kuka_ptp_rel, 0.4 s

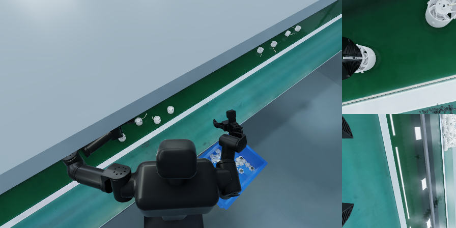R joints -2 -8 -16 -134 35 70 65, 479 -343 148, 80 20 -57, 27 -96 4, 94. L joints -59 66 -72 -113 -5 61 -72, 424 351 45, 2 0 -100, -96 -28 -1, 2. Camera -186 39 1308, 52 -3 -85, -5 -100 1

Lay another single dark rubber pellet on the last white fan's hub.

R: GRIP(94.4)
L: PTP_REL {A1 -0.02, A2 0.02, A3 -0.03, A4 -0.01, A5 0.05, A6 0.06, A7 0.08}
L: GRIP(15.6)
